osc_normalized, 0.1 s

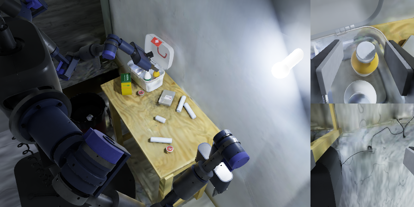R 414 -480 120, -1 0 -100, 0 -100 0, 90. L 549 199 132, 66 -11 -74, -17 -99 0, 42. Camera 18 -787 1110, 31 58 -75, 88 -47 0

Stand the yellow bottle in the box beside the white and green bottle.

[0.000, 0.000, 0.000, 0.000, 0.000, 0.000, -1.00, -0.044, 0.007, 0.097, 0.000, 0.000, 0.000, 0.08]
